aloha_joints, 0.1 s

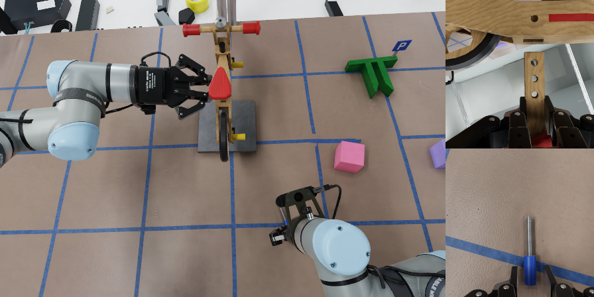R joints 106 -88 153 -172 -89 0, 302 -146 25, 25 8 -96, 27 -96 -1, 29. L joints -87 -106 -112 -53 14 -69, 549 13 281, 6 -97 -24, 94 -3 33, 20. Camera 179 -17 801, 41 4 -91, -2 -100 -6
[-1.510, -1.851, -1.955, -0.918, 0.240, -1.199, 0.23, 1.842, -1.533, 2.668, -2.995, -1.561, -0.005, 0.33]

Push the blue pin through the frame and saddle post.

[-1.510, -1.851, -1.955, -0.918, 0.240, -1.199, 0.00, 1.842, -1.491, 2.669, -3.036, -1.559, -0.006, 0.33]
